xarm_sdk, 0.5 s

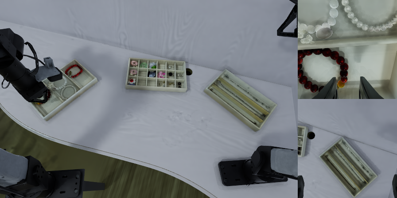R 273 -348 321, 49 1 -87, 2 -100 -1, 98. L 280 365 39, -3 0 -100, -72 -69 2, 26. Camera -22 31 593, 45 -6 -89, -6 -100 3
right.set_servo_cartesian([273.0, -348.5, 321.3, -179.6, -29.3, 0.7])
right.set_gripper_position(850)
left.set_servo_cartesian([279.9, 365.3, 39.4, 178.6, 1.0, -46.1])
left.set_gripper_position(227)

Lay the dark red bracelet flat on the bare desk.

left.set_servo_cartesian([284.7, 367.5, 23.7, 179.7, 0.3, -45.6])
left.set_gripper_position(228)
